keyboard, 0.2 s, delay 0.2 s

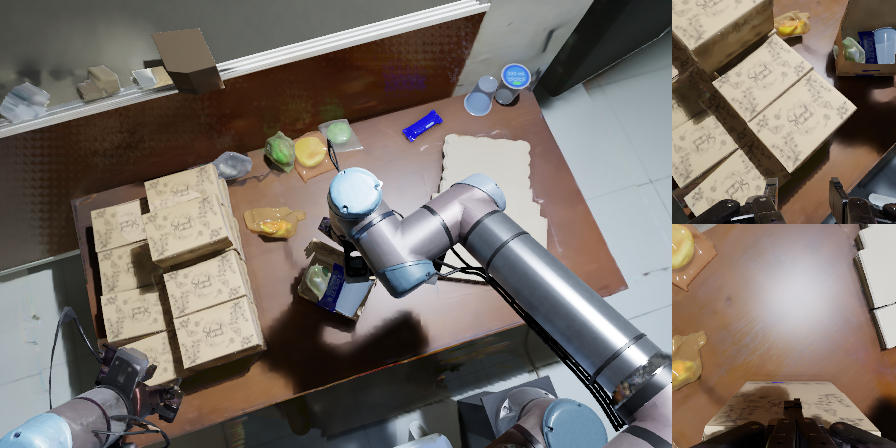R 28 960 253, 0 100 1, 91 0 -42, 0. L -294 878 -3, 13 96 27, 91 0 -42, 45. Camera 1146, 0 95 30, 100 0 0

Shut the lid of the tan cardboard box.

R> a2 f4 s4 L> d12 f2 w2
